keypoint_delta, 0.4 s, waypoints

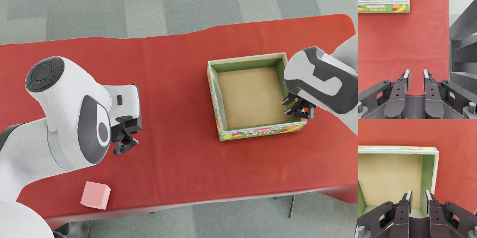R 310 864 394, -24 97 3, 14 7 -99, 21. L -114 767 272, 28 96 3, 12 0 -99, 21. Camera 1001, 0 93 38, 100 0 0

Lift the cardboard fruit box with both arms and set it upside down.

R634519575421460503420468513 L583581617560472503558473512
